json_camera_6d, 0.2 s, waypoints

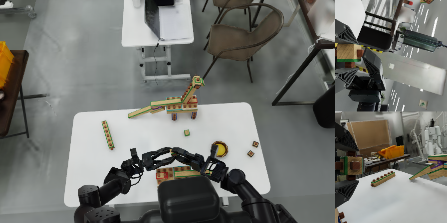R 36 218 1280, -85 -28 45, 17 66 73, 54. L 28 222 1277, 95 -30 5, 25 69 -68, 42. Camera 1464, -1 -45 -89
{"right": {"position": [0.036, 0.218, 1.280], "rotation": [0.499, -0.696, 0.516, 0.167, 0.662, 0.731], "gripper": 0.054}, "left": {"position": [0.028, 0.222, 1.277], "rotation": [-0.168, -0.665, -0.728, 0.250, 0.686, -0.684], "gripper": 0.042}}

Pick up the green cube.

{"right": {"position": [0.036, 0.218, 1.280], "rotation": [0.498, -0.698, 0.516, 0.168, 0.661, 0.732], "gripper": 0.070}, "left": {"position": [0.028, 0.221, 1.278], "rotation": [-0.170, -0.666, -0.726, 0.252, 0.683, -0.685], "gripper": 0.000}}
